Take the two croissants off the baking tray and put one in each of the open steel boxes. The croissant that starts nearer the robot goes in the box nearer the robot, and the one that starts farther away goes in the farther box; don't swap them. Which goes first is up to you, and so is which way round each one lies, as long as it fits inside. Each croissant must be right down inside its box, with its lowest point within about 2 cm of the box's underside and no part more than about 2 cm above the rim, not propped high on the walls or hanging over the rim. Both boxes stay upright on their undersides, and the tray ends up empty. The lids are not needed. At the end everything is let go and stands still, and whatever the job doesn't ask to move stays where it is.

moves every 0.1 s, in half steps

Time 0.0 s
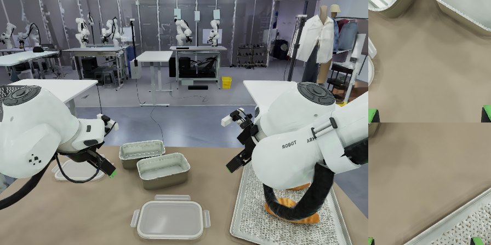C525 R541604391479583552578483560083e591499265 L435610391517587547582513445083e388499269

R511500495497498499500 L490486499502502499500
R521500489494496499500 L480472498504504495500
R533500481491494496500 L468456494506508491500
R534500479490492495500 L466454491508512490500
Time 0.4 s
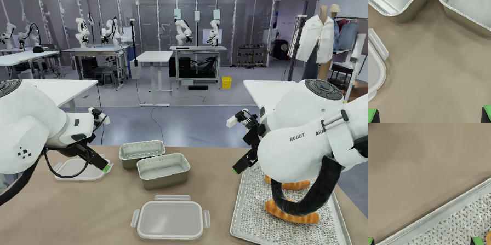C525 R546604388479586547576484563083e594499263 L431603391522584550581513442083e382500264

R538500478487490494500 L464450492509514487500
R541500479485488495500 L467452492509516485500
R543498478482488495500 L467450492511518484500
R541498479481486493500 L467452492511518484500
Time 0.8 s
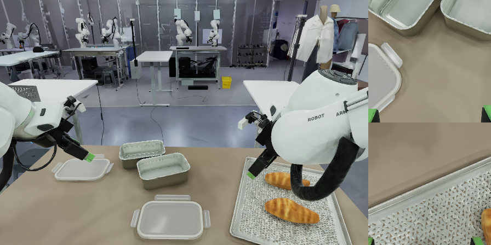C525 R555605384480591535570488571083e599500259 L423592391536577553575510434083e367504256

R540498477482486490500 L467450492510518482500
R541498479481486488500 L467450492509520480500
R543500478483486487500 L465450493509520480500
R544498480483486487500 L466450495509520480500
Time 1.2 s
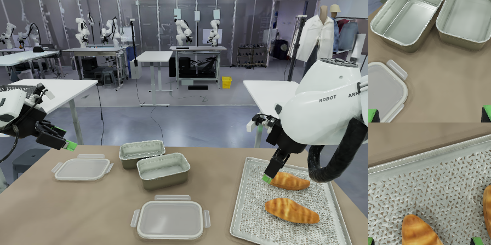C525 R563605379485597521561492579083e600500258 L415581389553567552567506426083e350513249

R544500480483486487500 L466448495509518480500
R544500480483486487500 L468448494509518480500
R543500482485488488500 L466448495507518481500
R543500482486488490500 L469452496505516482500
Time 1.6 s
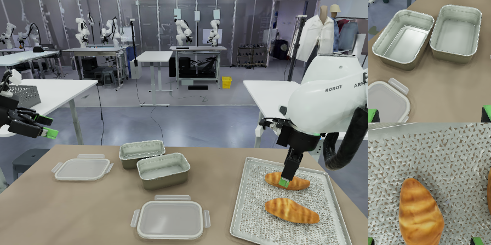C525 R572605374493599508552497585083e600500259 L407570388568555549558502418083e338523244

R526500489491492494500 L483470499504510491500
R522500493494496494500 L486476497503508493500
R521502492496494493500 L485474498503508493500
R524500490494494494500 L477468498504508491500
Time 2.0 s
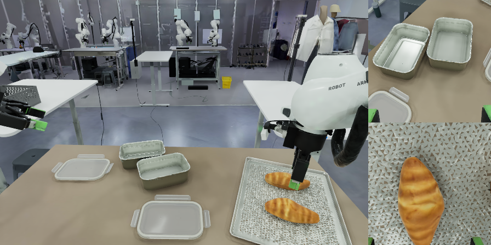C525 R577606372497600503548499588083e600500259 L403564388573550546553501415083e334528243

R519498493495496496500 L485478498502506492500
R515498493 L494486499501504494500
R511500495 L494486499
R510500494499498498500 L492486498501504497500
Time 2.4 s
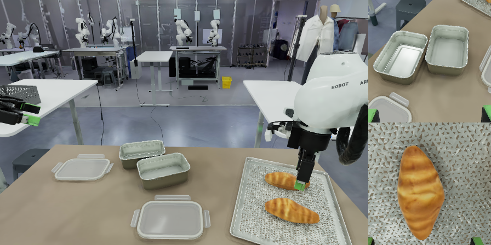C525 R580606371498600501547500588083e600500258 L401561388576547545551500414083e332530242

R512498493 L492488498
R510498494498498497500 L492486498501504497500
R511498495 L492486498
R508500497 L494490499
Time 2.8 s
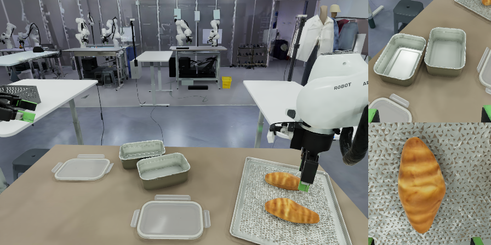C525 R582606370500600500546500589083e600500258 L399558387577546544549499413083e331531242

R504500500 L497496499
hold
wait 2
R499518498498498501500
R496538498
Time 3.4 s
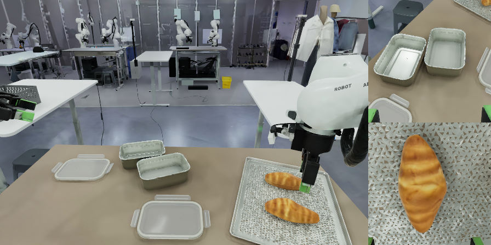C525 R582608369500600499545501589083e600500259 L399558387577546543549499413083e331531242

R492560503500496500500
R489568505500494500500
R492570503500494500500
R495562503
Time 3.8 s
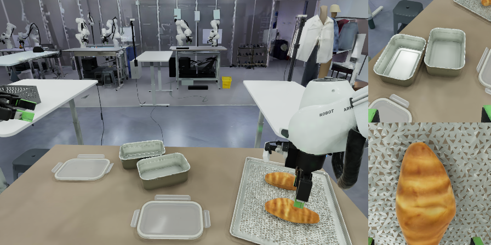C525 R581621369500600499542501591083e598499266 L399558387577546543549499413083e331531242

R498540504501498502500
R498530504
R499530503
R498534501
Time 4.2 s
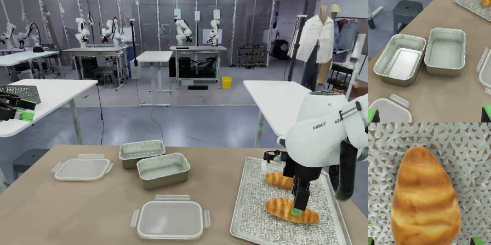C525 R581629370500600499541501591083e596499271 L399558387578546543549499413083e331531242

R497528502
R497516502
R498514501
R499514503
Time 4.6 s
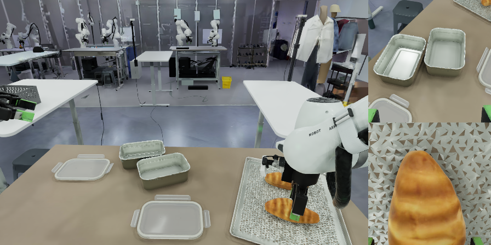C525 R581632370500600499541501591083e595499274 L399558387578546543549499413083e331531242

R499516503
R498516501
R498516501
R498510501
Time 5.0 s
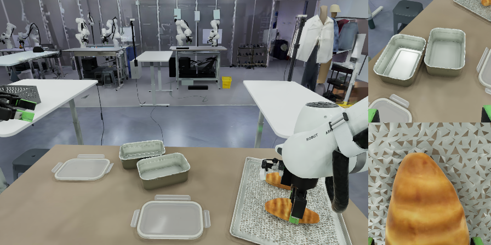C525 R581635370500600499541501591083e594499276 L399558387578546543549499413083e331531242

R499504503
hold
hold
R498500501500500500460
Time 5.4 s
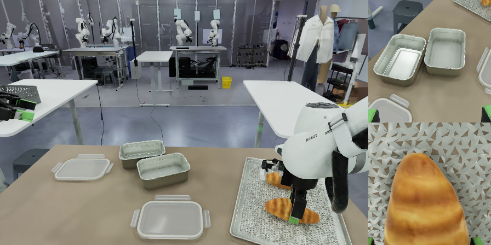C525 R581635370500600499541501591082e594499276 L399558387578546543549499413083e331531242

R498500501500500500460
R498500501500500500460
R500500500500500500460
R500480500500500500460
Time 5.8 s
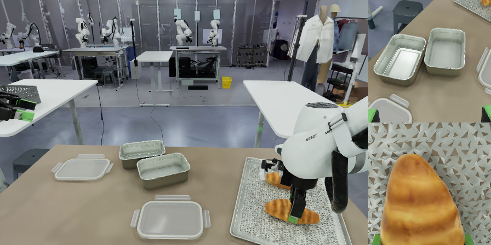C525 R581635370500600499541500591067e594499276 L399558387578546543549499413083e331531242

R500460500500500500460
R496436500500500500460
R491430501
R481434507499498498490
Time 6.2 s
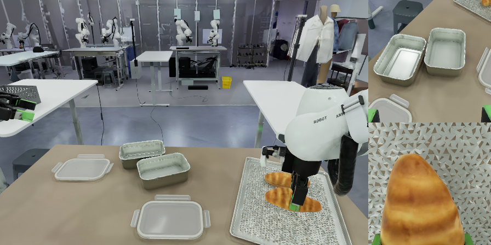C525 R579622371499600500540500591067e597499269 L399558387578546543549499413083e331531242

R471440511499494498490
R458452517499492498490
R449460520500492500490
R442474524500490500490
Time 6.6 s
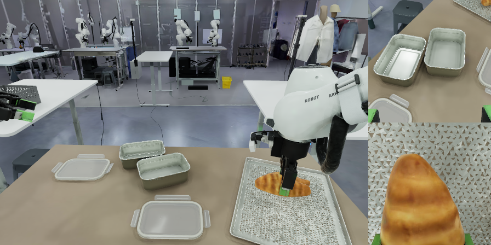C525 R570613375499600500534500594067e596499268 L399558387578546543549499413083e331531242

R442484527500490500490
R440496528499488498490
R438498529499488498490
R435500529500488500490
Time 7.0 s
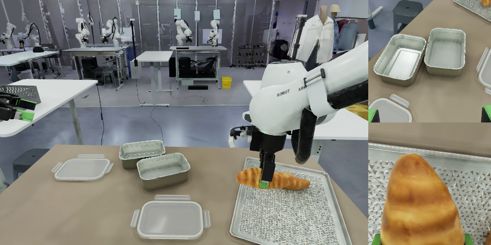C525 R556612381500600500526500597067e591499276 L399558387578546543549499413083e331531242

R437500528500486500490
R440500528500486500490
R438500529500486500490
R438500529500484500490
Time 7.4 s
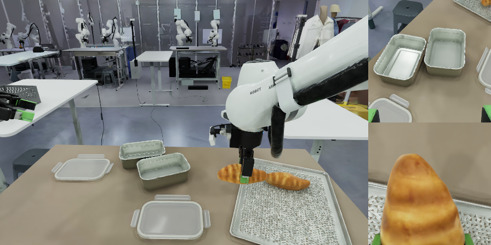C525 R543612386500600501515499599067e585500284 L399558387578546543549499413083e331531242

R437500528500484500490
R437500528500486500490
R438500529499486498490
R438500529499484498490
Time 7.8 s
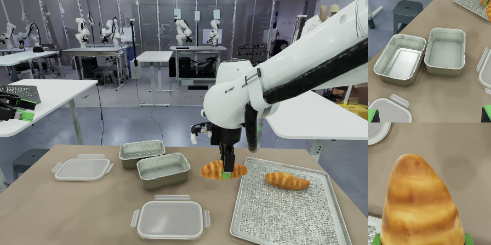C525 R529612392500600501503499600067e579503292 L399558387578546543549499413083e331531242

R438498529500484500490
R437498528500484500490
R440498528500486500490
R436500530500486500490
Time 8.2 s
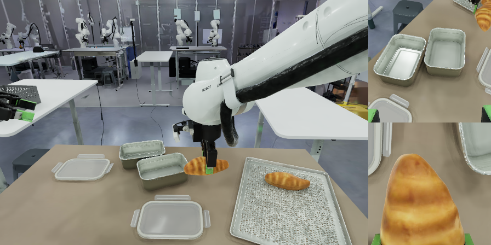C525 R516613398500600501491499600067e572507299 L399558387578546543549499413083e331531242

R438502529500486500490
R437500528499486498490
R437498528499486498490
R436498530500486500490
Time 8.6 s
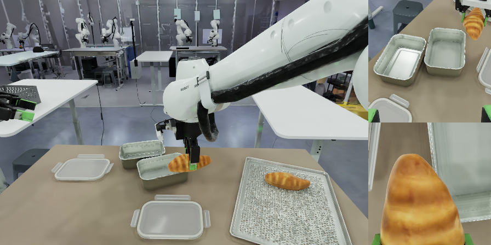C525 R502613404500600501480499598067e566513307 L399558387578546543549499413083e331531242

R439498531500488500490
R441498530500488500490
R440498528499490498490
R464500518
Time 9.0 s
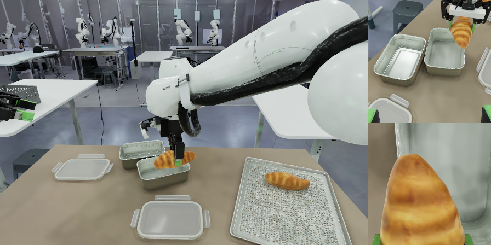C525 R490613409499600501473499596067e559520313 L399558387578546543549499413083e331531242

R470498516499496498490
R473496517500494500490
R466496517
R475500513502496499490
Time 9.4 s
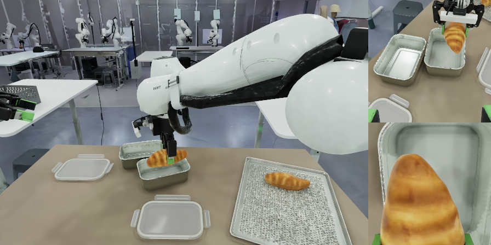C525 R484614413499600501469499595067e555525317 L399558387578546543549499413083e331531242

R483498511
R484496508
R486498509
R486500509499498498490
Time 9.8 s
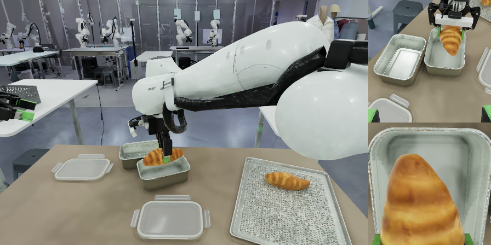C525 R480614414499600501468498595067e553528319 L399558387578546543549499413083e331531242

R490498506
R488496507
R488498507
R493498504
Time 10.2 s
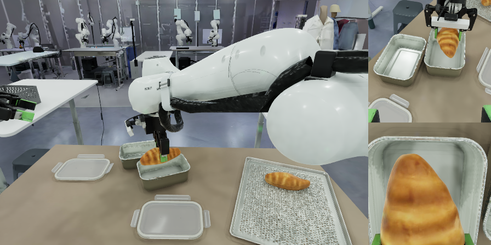C525 R478614415500600501467499595067e552530320 L399558387578546543549499413083e331531242

hold
R503496501
R503496501
hold
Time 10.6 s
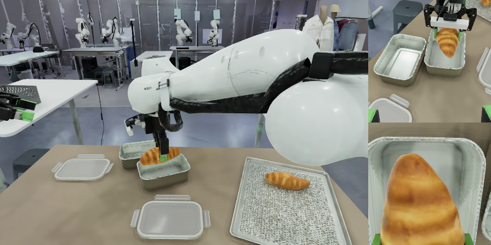C525 R478613415500600501468499595067e551531321 L399558387578546543549499413083e331531242

hold
hold
R507516503
R512534504
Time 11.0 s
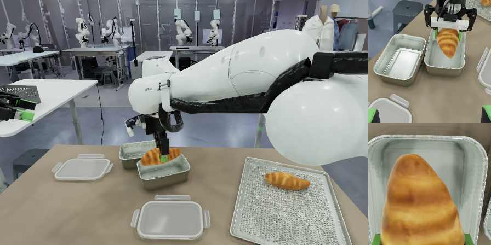C525 R479615416500600501468499595067e552531321 L399558387578546543549499413083e331531242

R511554507
R503556505501498502490
R499538503
R499530503
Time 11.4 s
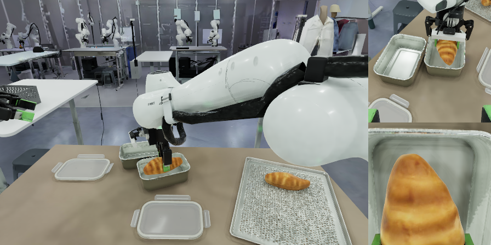C525 R480625416500600501467499595067e551532322 L399558387578546543549499413083e331531242

R499526503
R497532502
R498526501
R499514503
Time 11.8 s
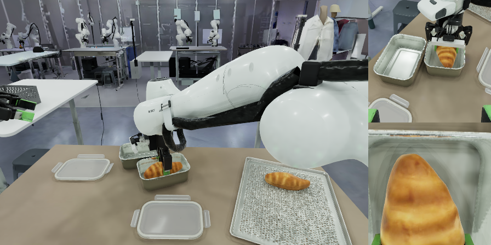C525 R480630416500600501467499594067e551534323 L399558387578546543549499413083e331531242

R499512503
R499514503
R499516503
R499516503
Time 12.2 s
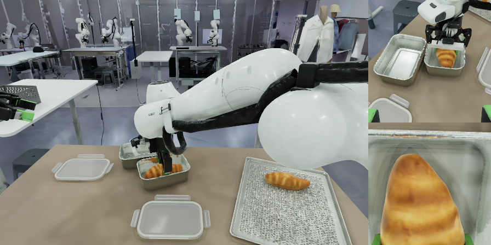C525 R480633416500600501467499594067e551535324 L399558387578546543549499413083e331531242

R499512503
R499508503
hold
hold
hold
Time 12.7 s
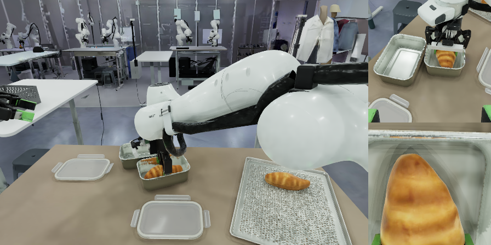C525 R480634416500600501467499594067e550535324 L399558387578546543549499413083e331531242

R500500500500500500516
R500500500500500500516
R500500500500500500516
R500498500500500500511
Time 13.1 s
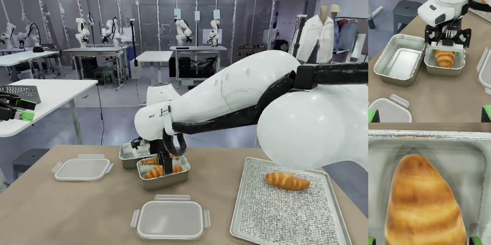C525 R480634417500600501467499594082e551535324 L399558387578546543549499413083e331531242

R500480500
R500460500
R502438496
R504432495
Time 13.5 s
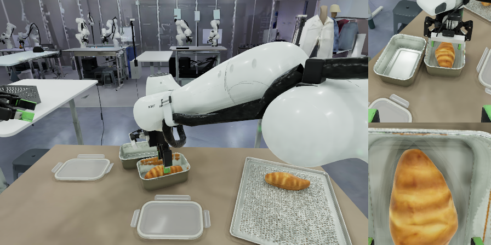C525 R480624417499600502467498594083e552532322 L399558387578546543549499413083e331531242

R508434495
R516436495499502503500
R532444494498504504500
R546450490496506505500
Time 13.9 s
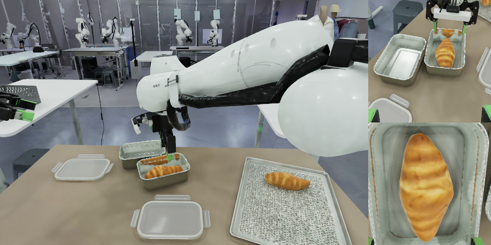C525 R484611416498600501470498595083e556526319 L399558387578546543549499413083e331531242

R557468490497506507500
R561480488497506507500
R565496487497508507500
R565500490498508508500
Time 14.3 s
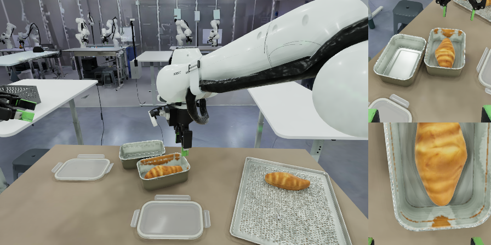C525 R498607415494600499475499597083e564518314 L399558387578546543549499413083e331531242

R566502492498508508500
R568502488498508508500
R566502489498510508500
R565504490498510508500
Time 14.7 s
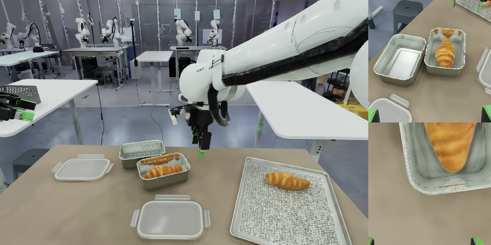C525 R512608413488599499482499598083e571512309 L399558387578546543549499413083e331531242

R566502492498508508500
R566502492499510510500
R566502489499510510500
R566502489499510510500
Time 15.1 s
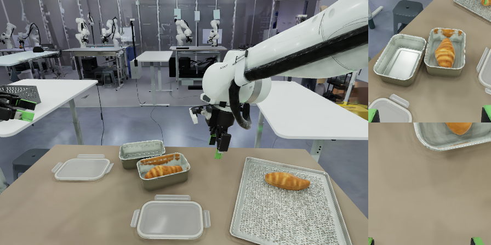C525 R526608412482598499490499599083e577508305 L399558387578546543549499413083e331531242

R565502490499510510500
R566502492499510510500
R565502490499510510500
R563500491499510510500
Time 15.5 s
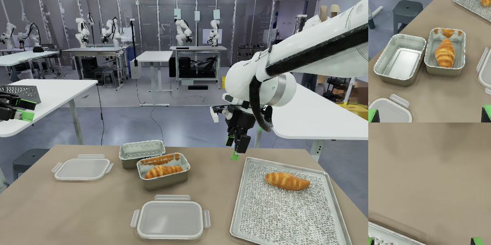C525 R541608410475597500497500600083e582505300 L399558387578546543549499413083e331531242

R565500490500512512500
R566502492500512512500
R567502491501510509500
R564502493501510509500
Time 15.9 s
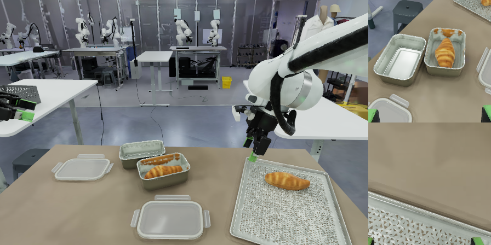C525 R555609409469595502506500600083e587504296 L399558387578546543549499413083e331531242

R563500491502510511500
R565502490500510512500
R566502492501510509500
R564500493501508509500
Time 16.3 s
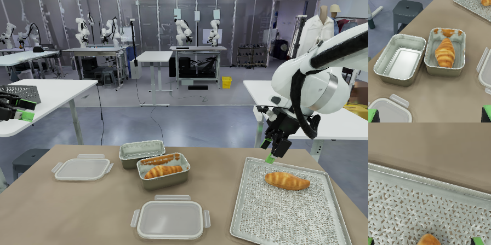C525 R569609408463593505514500599083e590503294 L399558387578546543549499413083e331531242

R563500491501508509500
R565500490501508509500
R566500492501508509500
R563500491501508509500
